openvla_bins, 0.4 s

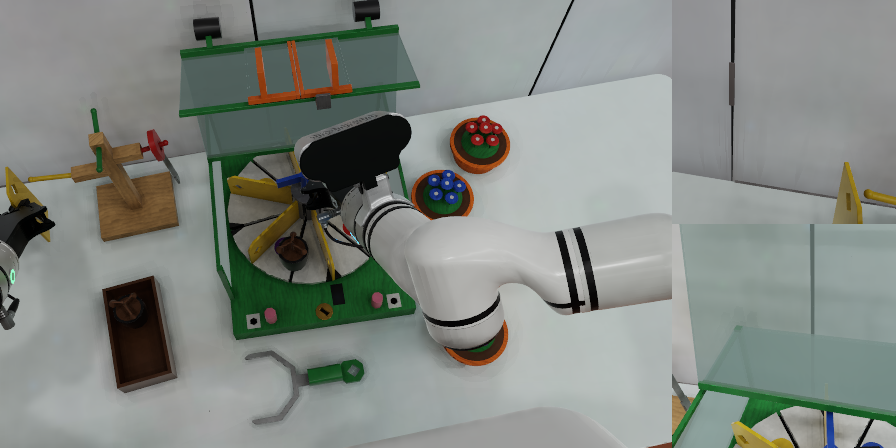R -10 -61 752, -30 -34 89, 92 -36 17, 0. L -364 -16 746, -20 -39 90, 94 -32 7, 3. Camera 782, 0 -43 -90

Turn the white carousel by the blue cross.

128 128 128 128 128 128 0 127 123 135 127 123 143 0
